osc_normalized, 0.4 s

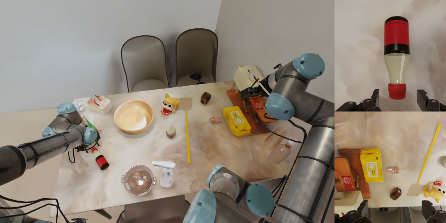R 370 -480 431, 47 0 -88, 2 100 1, 88. L 448 329 48, -19 -12 -97, -51 86 0, 64. Camera -121 -24 1020, 62 -10 -78, -16 -99 0

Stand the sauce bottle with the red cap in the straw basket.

[0.000, 0.000, 0.000, 0.000, 0.000, 0.000, -1.00, -0.019, -0.007, -0.084, 0.000, 0.000, 0.000, 0.44]
